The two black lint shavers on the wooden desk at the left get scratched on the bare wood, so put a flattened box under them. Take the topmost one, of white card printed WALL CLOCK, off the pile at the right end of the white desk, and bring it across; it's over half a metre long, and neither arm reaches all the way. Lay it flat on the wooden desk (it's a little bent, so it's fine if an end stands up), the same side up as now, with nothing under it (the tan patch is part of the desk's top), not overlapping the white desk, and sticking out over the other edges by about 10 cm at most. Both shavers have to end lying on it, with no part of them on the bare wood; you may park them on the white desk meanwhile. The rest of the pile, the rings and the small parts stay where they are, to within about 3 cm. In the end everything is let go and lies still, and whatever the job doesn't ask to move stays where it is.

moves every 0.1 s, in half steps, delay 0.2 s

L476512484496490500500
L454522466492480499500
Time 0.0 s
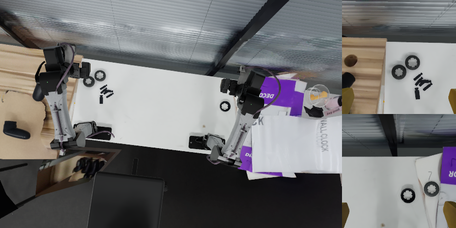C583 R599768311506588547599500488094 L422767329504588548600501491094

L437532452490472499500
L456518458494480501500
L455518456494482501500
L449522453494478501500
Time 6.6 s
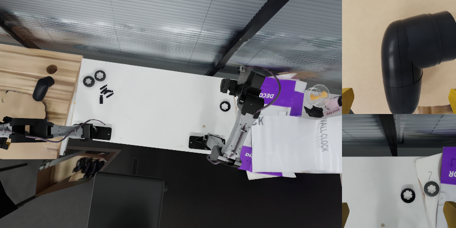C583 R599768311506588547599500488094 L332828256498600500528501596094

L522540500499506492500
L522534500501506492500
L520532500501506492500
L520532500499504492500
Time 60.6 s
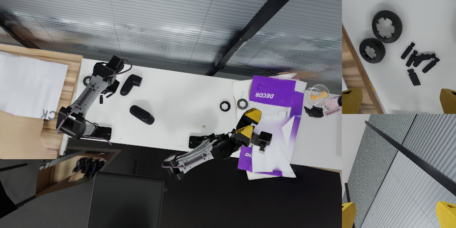C583 R594705268514414548554548569079 L447814320474596509588528461077

L602502496485522471505
L586502494487520475500
L570508493490518479506
L560514494492516483506
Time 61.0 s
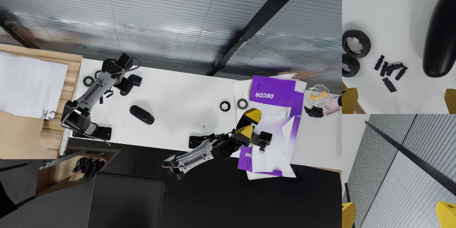C583 R594705268514414548554548569079 L460815321486599504588514455086

L554518493494516484500
L550516497497516486500
L544512494497516486500
L539512492497516488500
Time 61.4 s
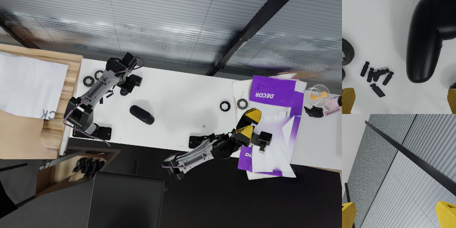C583 R594705268514414548554548569079 L466818321492600501588507454092

L537512492497516490500
L537514490497518490500
L535518490495518490500
L531514491495516492500
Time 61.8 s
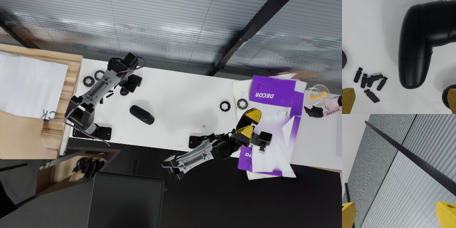C583 R594705268514414548554548569079 L469820321495600500588504453092

L525510487495516494500
L523506490497516494500
L523504490499516494500
L523504490499516494500
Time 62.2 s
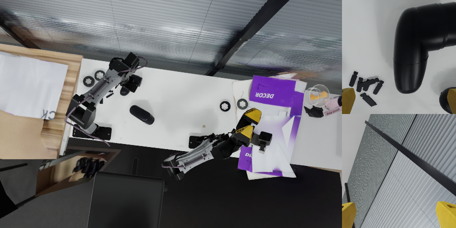C583 R594705268514414548554548569079 L470821321496600499588503453092

L521504490499516494500
L515504488498514496500
L507504491498510498500
L504502496498506500500
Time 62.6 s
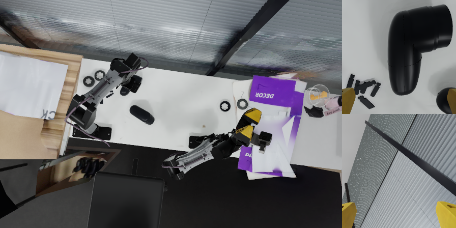C583 R594705268514414548554548569079 L472821321498600500587501450092

hold
hold
hold
L498532500500502500500
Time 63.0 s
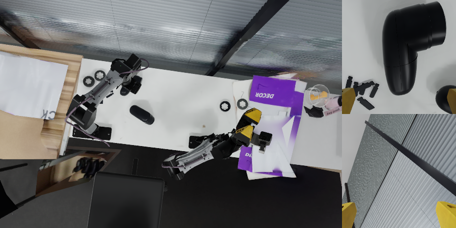C583 R594705268514414548554548569079 L473821320499600499585500447092

L498554500
L493554495
L493548495
L496540500498502500500
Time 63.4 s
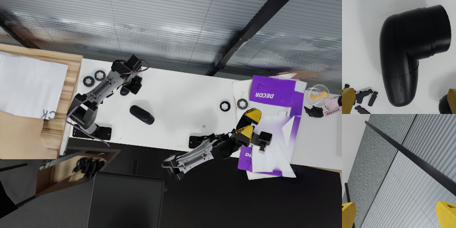C583 R594705268514414548554548569079 L473828320499600499584500446092

L496540498
L496536496
L496528498
L496522500
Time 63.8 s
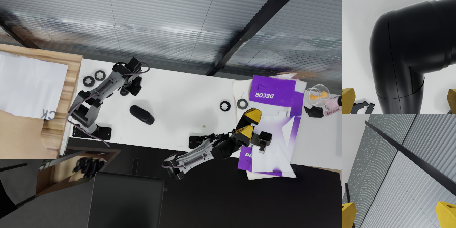C583 R594705268514414548554548569079 L473834320499600499583500445092

L496520500
L496520500
L494520501
L496518500
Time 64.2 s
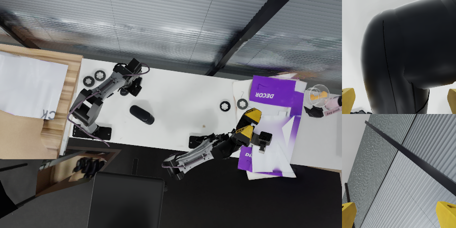C583 R594705268514414548554548569079 L473838320499600499583500444092

L496512498
L496508500
L496504500
L496502502
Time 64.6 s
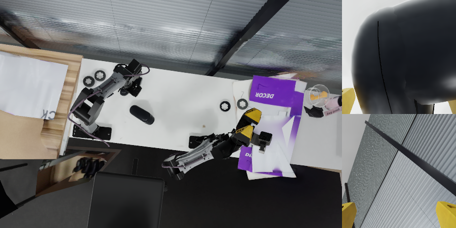C583 R594705268514414548554548569079 L473840320499600498583500444092

L496502500
L496502500
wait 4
L500500500500500500460
L500500500500500500460
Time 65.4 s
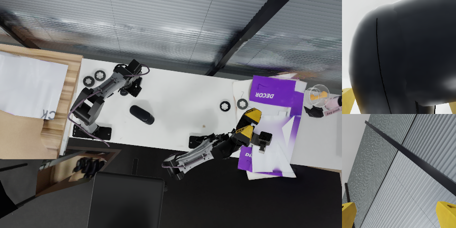C583 R594705268514414548554548569079 L473840320499600498583500444092

L500500500500500500460
L500500500500500500460
L500500500500500500460
L500500500500500500460
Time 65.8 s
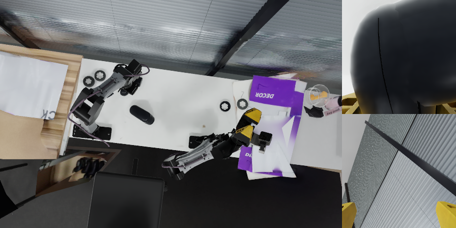C583 R594705268514414548554548569079 L473840320499600498583500444051

L500500500500500500460
L490456501
L480410500
L465374508
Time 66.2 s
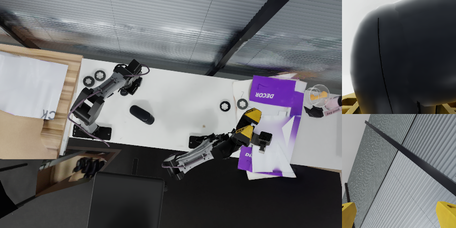C583 R594705268514414548554548569079 L473840319499600498583500444051

L463350530517500490490
L449378535521498488490
L432418525517500490490
L419448516512500495490
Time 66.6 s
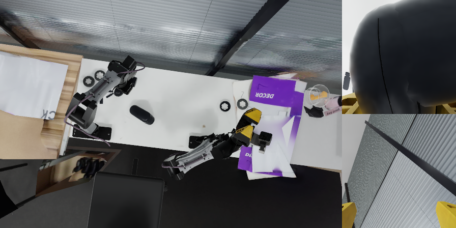C583 R594705268514414548554548569079 L465826317496600493584500446051

L440464506508502497490
L438474498506504499490
L429480497506502499490
L411480499
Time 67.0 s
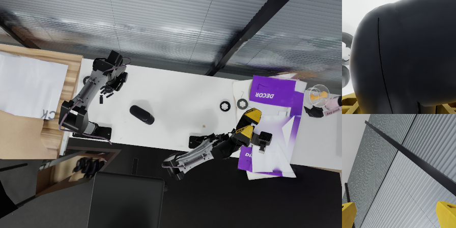C583 R594705268514414548554548569079 L455819320499600497586499448051

L436478498506502499490
L436480498506504499490
L429482495506504499490
L411482495506500499490
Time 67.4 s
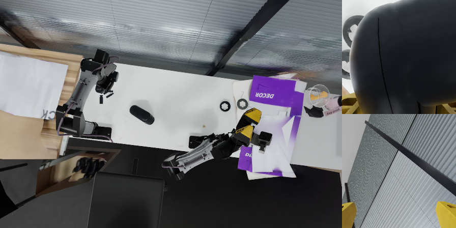C583 R594705268514414548554548569079 L443819320499600497587499450051

L437480496506504499490
L437480496506506501490
L431482495504504502490
L413482493
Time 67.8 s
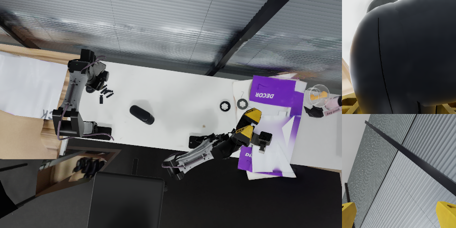C583 R594705268514414548554548569079 L432819320500600497588498453051

L437482494504504502490
L437482494506506501490
L429482495506504501490
L413482497
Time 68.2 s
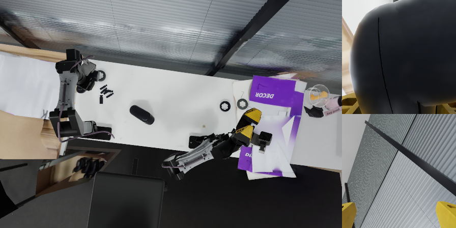C583 R594705268514414548554548569079 L419819319500600497589498454051

L440482500504504502490
L438482504504506502490
L427480509506504501490
L408480509506500503490
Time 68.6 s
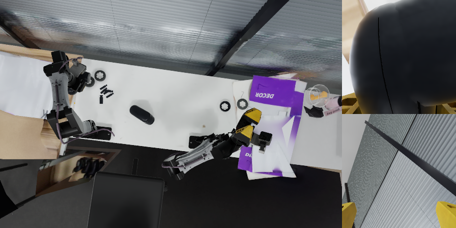C583 R594705268514414548554548569079 L409819317501600496590497456051

L435480510506504503490
L435480510506506503490
L425478509506504503490
L406478509506500503490
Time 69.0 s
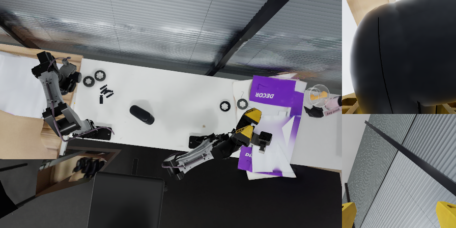C583 R594705268514414548554548569079 L398820317502600496591497458050

L433478509506502503490
L432480507506504503490
L424478507506502503490
L406480505504500504490
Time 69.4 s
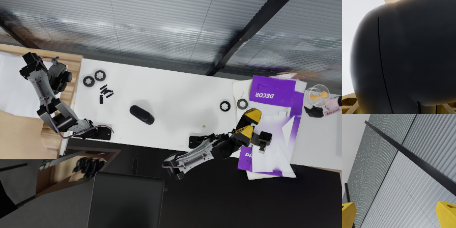C583 R594705268514414548554548569079 L386820317502600497592497460050

L432480505
L434480504504502504490
L426478503
L406478503504498504490
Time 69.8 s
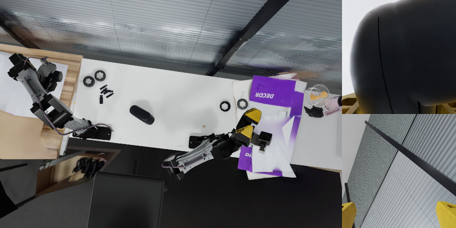C583 R594705268514414548554548569079 L375820317502600497592497461050

L430480501
L432482501
L426480501504500504490
L406480501505498506490
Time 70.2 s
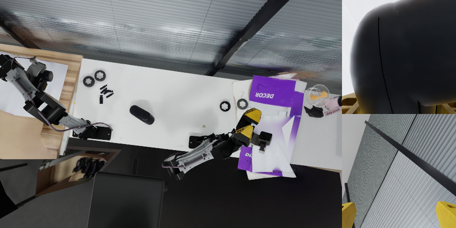C583 R594705268514414548554548569079 L363820317502600497593497463050

L430480499504498504490
L432480499
L426478501502500504490
L406480501505498506490
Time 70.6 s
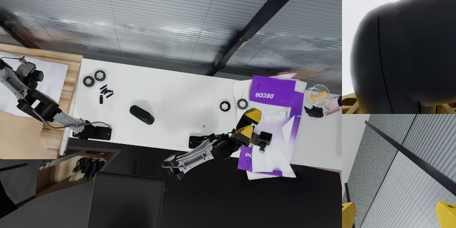C583 R594705268514414548554548569079 L351820317503600497594496465050

L429484497505498506490
L431490497
L428492499502500504490
L409498499502498504490
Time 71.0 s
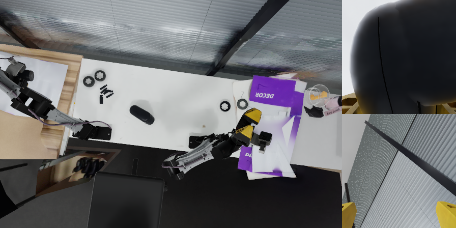C583 R594705268514414548554548569079 L339820317503600498594497467050

L435498494
L449516493
L463522496503500506490
L464528498503500506490
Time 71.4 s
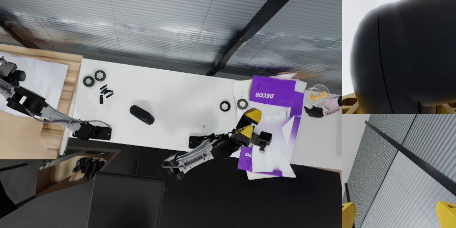C583 R594705268514414548554548569079 L329823317503600498595496468050

L465530495
L473524493
L479518494
L483510494
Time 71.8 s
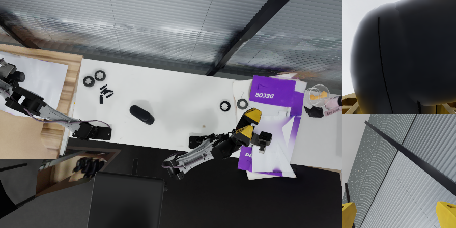C583 R594705268514414548554548569079 L325830317503600498595497468050

L487508493
L493510491
L493510491
L493510491
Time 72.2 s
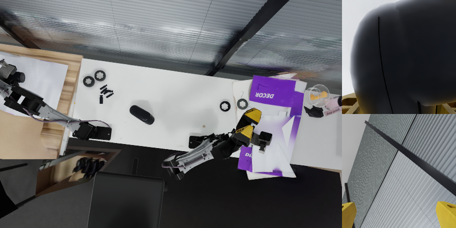C583 R594705268514414548554548569079 L324833317502600498595498468050

L495512490
L495504490
L495500490
L495500490
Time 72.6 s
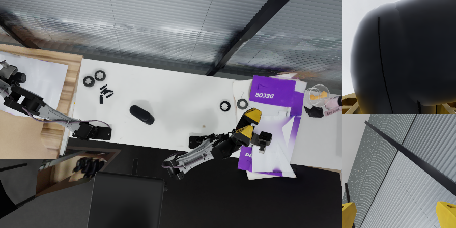C583 R594705268514414548554548569079 L324836317502600498595498468050

L495500490
L495500490
L495500490
L495500490
L495498490
L495498492
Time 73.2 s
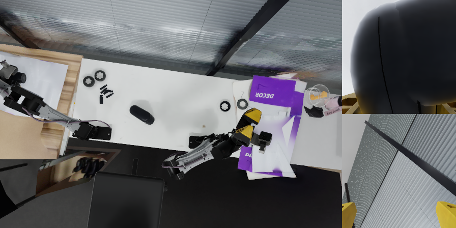C583 R594705268514414548554548569079 L324836317502600499595498468050

L495498492
L495500492
L495500492
L495500494
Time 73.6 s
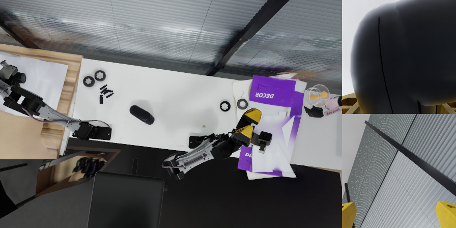C583 R594705268514414548554548569079 L324836317502600500595498468050

L495500494
L495500494
L495500494
L495500494
L495500494
L495500494
L495500494
L495500494
L497500494
L497500494498500500529
L497500494498500500529
L498500496498500500524
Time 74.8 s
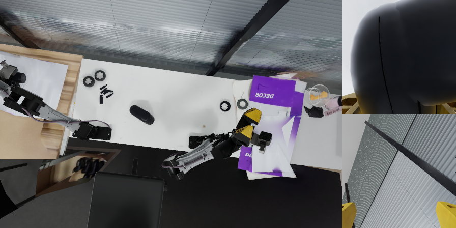C583 R594705268514414548554548569079 L324836317502600500595498468052

L507500513
L515500527506506497500
L513500525506504497500
L512500521506504497500
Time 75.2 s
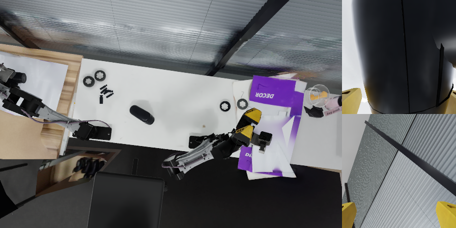C583 R594705268514414548554548569079 L321836313500600496595499470078

L510454519504502498500
L507406511
L519380510504508504500
L531384513509514509500
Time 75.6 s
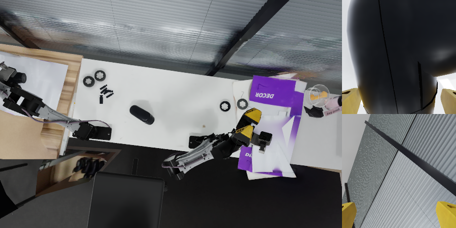C583 R594705268514414548554548569079 L324833314504600496595495469078

L565420508505522506500
L583434506507526505500
L589448503507528507500
L560460502507520505500
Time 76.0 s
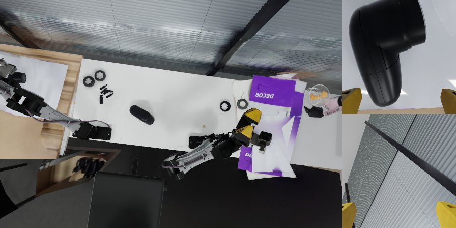C583 R594705268514414548554548569079 L331822315504600496592494462078

L560470500504520504500
L566476499505522506500
L584474498505526506500
L560466502505520508500
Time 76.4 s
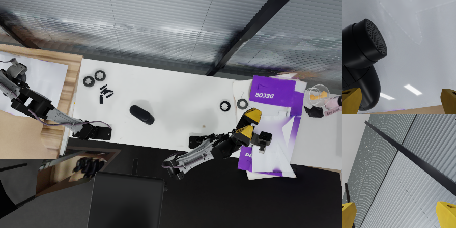C583 R594705268514414548554548569079 L342819316504600497587495451078

L558466500507520507500
L564476500505520506500
L582478496504524504500
L557476502505518506500
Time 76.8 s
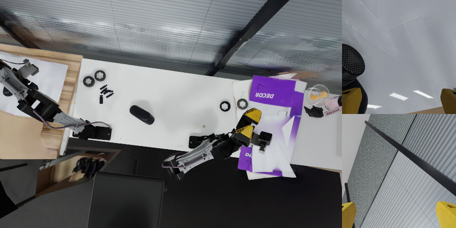C583 R594705268514414548554548569079 L354818316503600497580495441078

L556474500507518505500
L564480500507520505500
L584482498504526504500
L558478500507518505500
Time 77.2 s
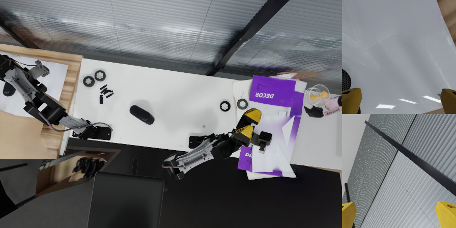C583 R594705268514414548554548569079 L365818316503600496573495432078

L556480500507518505500
L564484500506520503500
L582484498504524504500
L558482500506518503500
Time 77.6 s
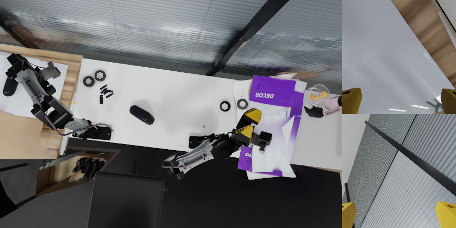C583 R594705268514414548554548569079 L379817316503600496563495422078

L556484500506516503500
L564488500504518504500
L582488500504522504500
L558486498506514503500
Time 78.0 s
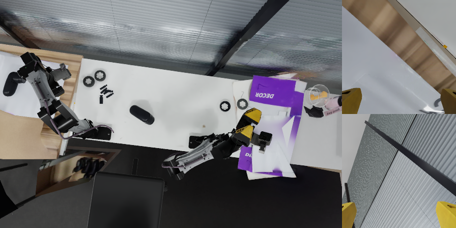C583 R594705268514414548554548569079 L390816316502600496552495415078

L556486498506512503500
L564490498504514504500
L580490498504518502500
L554490497504510504500
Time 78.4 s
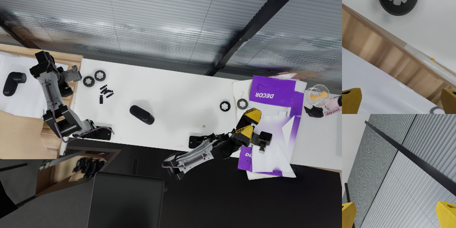C583 R594705268514414548554548569079 L400816316501600496542496409078

L554490495504510502500
L566490494504512502500
L582490494504518502500
L556490495504510502500
